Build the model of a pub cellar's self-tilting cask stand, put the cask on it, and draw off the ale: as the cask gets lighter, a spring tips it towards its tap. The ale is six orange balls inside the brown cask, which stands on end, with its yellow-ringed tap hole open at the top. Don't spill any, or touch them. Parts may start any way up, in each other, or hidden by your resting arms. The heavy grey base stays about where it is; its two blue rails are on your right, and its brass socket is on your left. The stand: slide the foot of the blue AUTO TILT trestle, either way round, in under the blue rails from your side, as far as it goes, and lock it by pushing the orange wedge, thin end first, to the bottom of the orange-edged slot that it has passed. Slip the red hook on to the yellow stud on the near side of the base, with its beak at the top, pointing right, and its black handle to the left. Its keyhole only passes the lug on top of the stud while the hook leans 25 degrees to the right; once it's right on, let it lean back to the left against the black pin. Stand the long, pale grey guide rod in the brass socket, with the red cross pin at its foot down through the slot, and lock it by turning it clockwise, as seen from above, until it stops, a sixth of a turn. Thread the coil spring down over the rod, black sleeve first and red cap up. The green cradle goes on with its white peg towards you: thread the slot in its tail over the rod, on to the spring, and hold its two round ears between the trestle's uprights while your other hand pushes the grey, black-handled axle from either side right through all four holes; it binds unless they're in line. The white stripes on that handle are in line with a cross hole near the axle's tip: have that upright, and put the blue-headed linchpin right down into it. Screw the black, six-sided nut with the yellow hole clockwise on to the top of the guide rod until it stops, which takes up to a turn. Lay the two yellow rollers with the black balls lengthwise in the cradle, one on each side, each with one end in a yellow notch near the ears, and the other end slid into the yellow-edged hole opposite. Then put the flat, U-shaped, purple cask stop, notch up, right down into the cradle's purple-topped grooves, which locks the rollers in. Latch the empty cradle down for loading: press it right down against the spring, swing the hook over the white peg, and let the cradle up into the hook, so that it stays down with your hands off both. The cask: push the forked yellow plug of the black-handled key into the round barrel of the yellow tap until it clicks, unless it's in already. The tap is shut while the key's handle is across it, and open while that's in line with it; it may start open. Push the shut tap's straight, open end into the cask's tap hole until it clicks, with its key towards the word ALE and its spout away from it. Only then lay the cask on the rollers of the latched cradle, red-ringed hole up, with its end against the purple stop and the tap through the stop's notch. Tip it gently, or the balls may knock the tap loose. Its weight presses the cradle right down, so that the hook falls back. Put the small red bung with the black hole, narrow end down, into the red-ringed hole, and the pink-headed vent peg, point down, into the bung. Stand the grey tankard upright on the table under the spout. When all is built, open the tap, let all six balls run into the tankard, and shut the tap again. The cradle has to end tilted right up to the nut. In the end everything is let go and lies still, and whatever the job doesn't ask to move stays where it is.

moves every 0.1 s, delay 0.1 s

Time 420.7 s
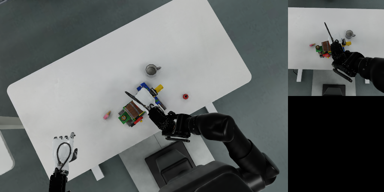C583 R501816281470591473434500575069e567720256 L431789236531592522484482597052e449742135

hold
hold
hold
R500500500
R501501501
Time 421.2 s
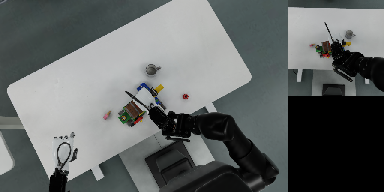C583 R501816281470591473434500575069e567720257 L431789236531592522484482597053e449742135

R501502501
R501503500
R501503500
R501502500
